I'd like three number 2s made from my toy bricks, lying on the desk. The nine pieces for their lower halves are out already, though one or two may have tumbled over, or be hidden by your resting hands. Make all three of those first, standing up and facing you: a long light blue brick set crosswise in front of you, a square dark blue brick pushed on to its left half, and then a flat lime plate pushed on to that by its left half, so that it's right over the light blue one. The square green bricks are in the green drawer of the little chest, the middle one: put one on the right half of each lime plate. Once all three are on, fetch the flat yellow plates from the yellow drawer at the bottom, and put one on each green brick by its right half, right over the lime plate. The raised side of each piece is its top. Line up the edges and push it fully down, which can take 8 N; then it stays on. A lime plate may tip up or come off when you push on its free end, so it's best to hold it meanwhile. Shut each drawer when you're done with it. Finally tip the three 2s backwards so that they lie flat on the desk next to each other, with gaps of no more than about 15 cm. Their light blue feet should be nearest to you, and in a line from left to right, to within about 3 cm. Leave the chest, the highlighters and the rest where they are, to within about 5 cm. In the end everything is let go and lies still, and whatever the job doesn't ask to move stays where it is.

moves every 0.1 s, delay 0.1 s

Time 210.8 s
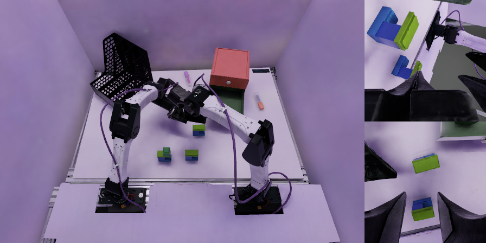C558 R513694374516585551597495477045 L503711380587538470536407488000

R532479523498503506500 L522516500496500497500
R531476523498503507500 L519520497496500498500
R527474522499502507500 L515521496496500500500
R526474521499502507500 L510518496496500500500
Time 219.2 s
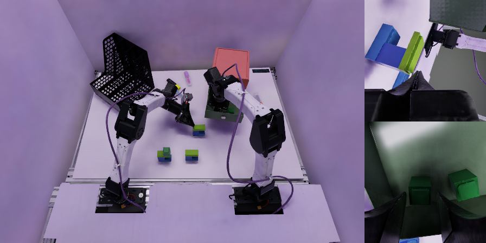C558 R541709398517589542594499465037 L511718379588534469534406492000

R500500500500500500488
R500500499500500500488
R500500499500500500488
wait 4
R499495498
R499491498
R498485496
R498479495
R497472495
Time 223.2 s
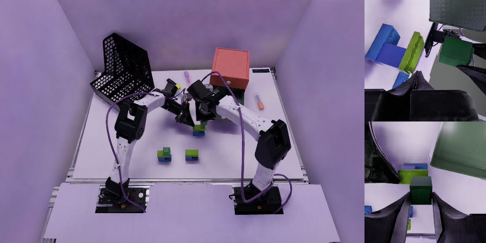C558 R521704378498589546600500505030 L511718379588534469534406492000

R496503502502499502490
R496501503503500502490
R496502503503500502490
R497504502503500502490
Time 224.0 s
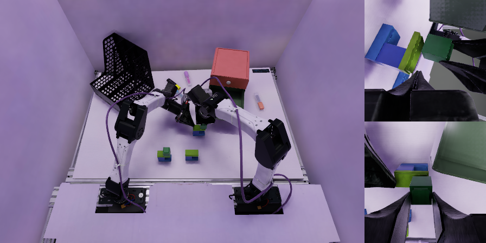C558 R521711378498589545600500506030 L511718379588534469534406492000

R497493502503500502490
R497493502503500502490
R497493502502500502490
R498493501
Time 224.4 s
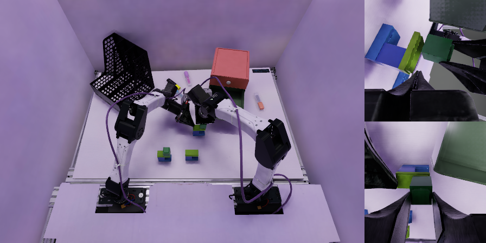C558 R521710378497589546600500506031 L511718379588534469534406492000

R499494500
R499494500
R499494500
R499494500
R499494500
R499495501
R499496501
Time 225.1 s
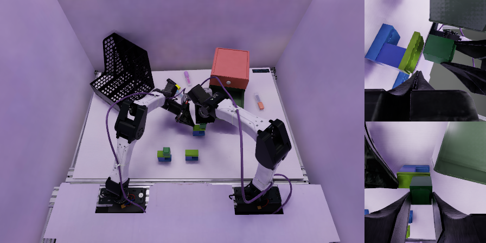C558 R521710379496589546600501506031 L511718379588534469534406492000

R499498501
R499498501
R499498501
hold
hold
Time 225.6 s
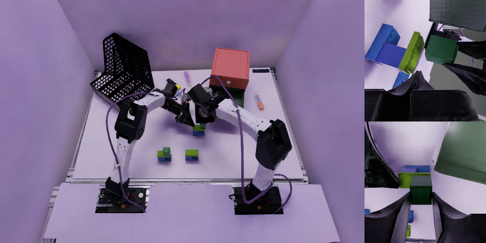C558 R520709379496588547600502506031 L511718379588534469534406492000

R500501499
R501502498
R501502499
R501502499
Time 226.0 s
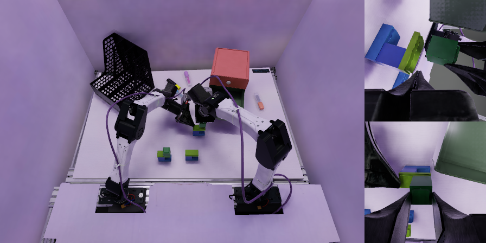C558 R520708379496588547600502506031 L511718379588534469534406492000

hold
R499504498
R499506497
R499508497
R501511497
R501513497
R502516496
R501513497
R500509498
R499506499
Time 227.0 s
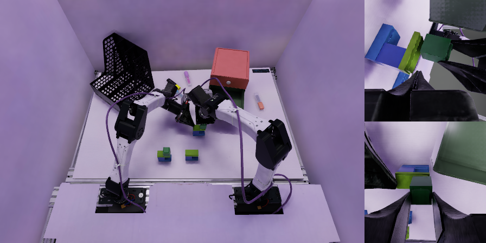C558 R521711378497589546600501506031 L511718379588534469534406492000

R500505499
R500505499
R500505498
R500505498
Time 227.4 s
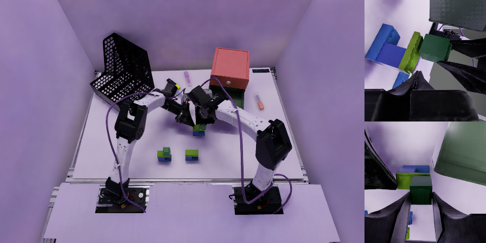C558 R521711378496588546600501506031 L511718379588534469534406492000

R500503499
hold
hold
hold
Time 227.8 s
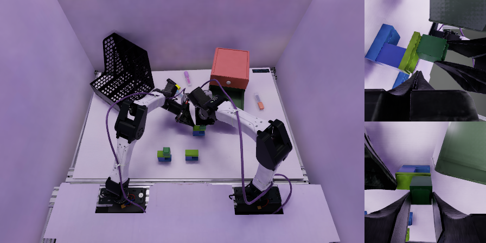C558 R521712378496588547600502506031 L511718379588534469534406492000

R502498501
R503496502500501499490
R502496503
R501496504
R501496504
R501496503
R501496503
R501496503
R500496503
R500498503
hold
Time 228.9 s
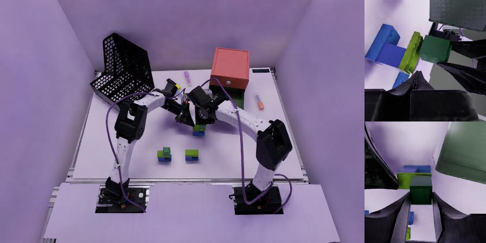C558 R520711378495588547600502506031 L511718379588534469534406492000

R502504500
R502504500
R501504501
R500504501
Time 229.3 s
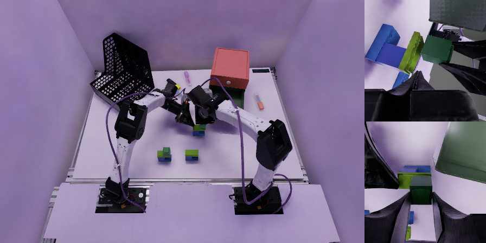C558 R520710378496588547600502505031 L511718379588534469534406492000

R500504501
R500502501
hold
hold
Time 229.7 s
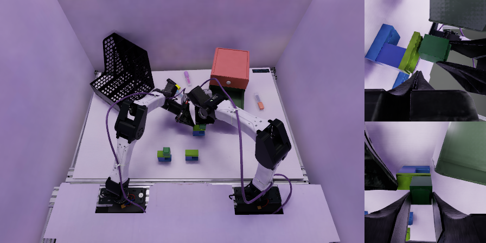C558 R520712378497588547600501505031 L511718379588534469534406492000

hold
R500502500
R500504500499499499490
R500506500 L500501500
R500508500498500499490 L500503500
R500506500 L500504500
R500504500 L500506500
R500502500 L500508500
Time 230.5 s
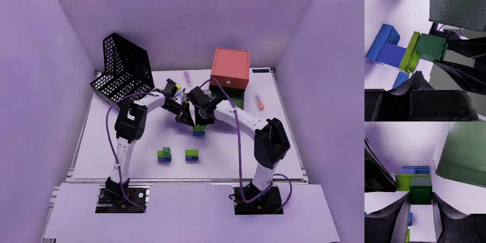C558 R521713378498589546600500505031 L511718379588534469534406492000

R500502500 L500509500
R502510495496499498490 L497522501501499504500
R505517491493499496490 L495535501502499509500
R510526483489499493490 L492544501502498512500
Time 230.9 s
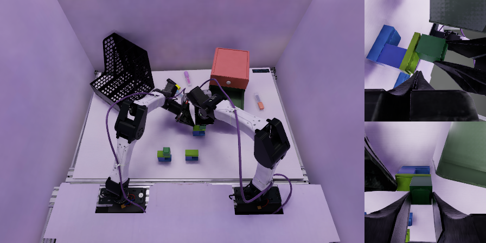C558 R520713378498589545600500505031 L511719379588535469534407491000

R514535476485499491490 L491549500502498513500
R514533476485499492490 L492545500501498512500
R514532476486499492490 L492544500500499512500
R514532476486499492490 L492544500500499512500
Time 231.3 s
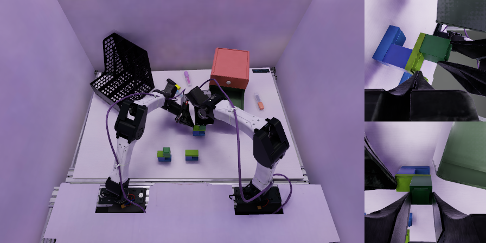C558 R520713378498589545600499505031 L511720379588537470535407489000

R514532476486499492490 L492544500500499512500
R510524482489499494490 L494537500500499510500
R507516488493499496490 L495530500499499508500
R503508495497499498490 L498518499498500503500
R500500501501500501490 L500505498498500499500
L500502498
L500500499498500499500
L500497499
L501494498
L501491498
L501488498498501498500
L501488498497500498500
L501489499
L502489500
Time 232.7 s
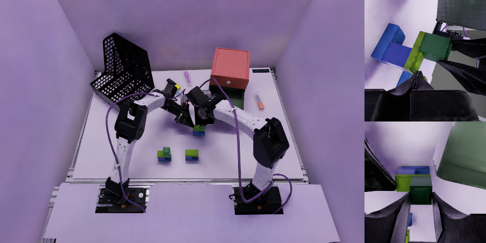C558 R520713378498589545600499505031 L511720379588537469536407491000

L502489500
L502489500
L502489500
R501502498 L502489501
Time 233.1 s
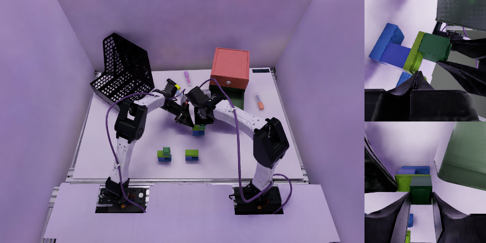C558 R520713379498589546600500505031 L511719379588537469536407491000

R502501497 L502491500
R502501497 L501493501
R502501497 L501496500
R502501498
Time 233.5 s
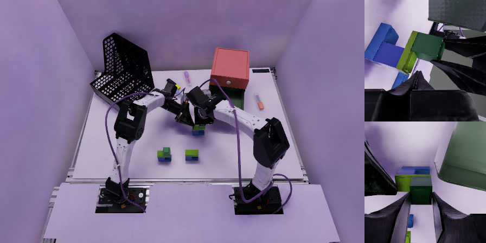C558 R520713379497589546600500505031 L511717379589535469534406492000

R502501498
R501501498
R502501498
R502501498
R501501498
R501501498
R501501498
R501501498
R501501498
R501501498
R501501498
R501501498
R501501498
R501501498
R501501498
R501501498
R501501498
R501501498499500499514 L497497501
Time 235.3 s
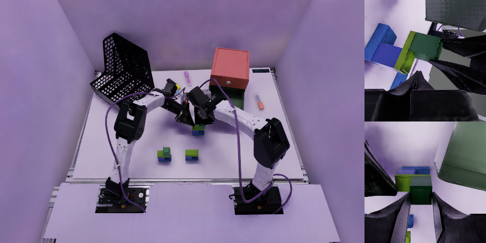C558 R520713379497589546600501505031 L511717379589534469533406492000

R501501498499500499510 L495494502
R501501498499500499508 L487488505502497501500
R497498503 L480485506504495501500
R494491507503500502500 L479481500508488503500
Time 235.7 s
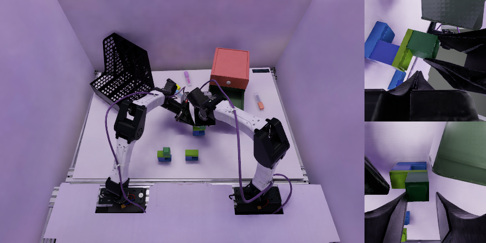C558 R522714377500590543600498505040 L511715379589534469533406492000

R494486507503500503500 L480481493511483505500
R494480507503500502500 L487485485513479507500
R494474507503500503500 L496486490516477507500
R493468509504500503500 L501493493517475508500
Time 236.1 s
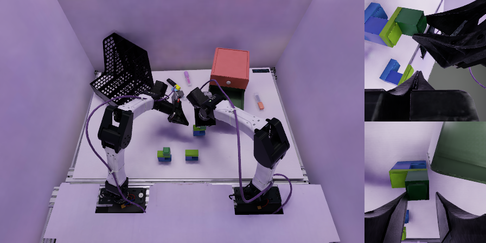C558 R522713376500591542600497505040 L503706374591538484537408490000

R493467508503500503500 L503499492516474508500
R495462507502500503500 L503504491515472508500
R497457507502500502500 L501506492515471508500
R505455508500501502500 L499507496515472507500
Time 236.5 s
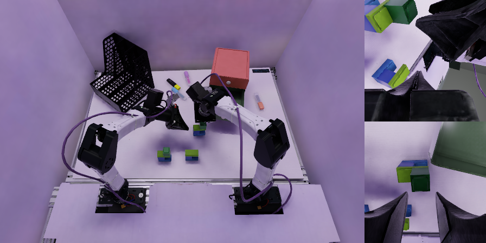C558 R521705377499590544600498505040 L503702365589545507546412485000

R513456509498502501500 L498507499514473507500
R518463509496502500500 L497509504512475506500
R527471509495502500500 L496511503511475506500
R532479509495501499500 L495512502511475506500
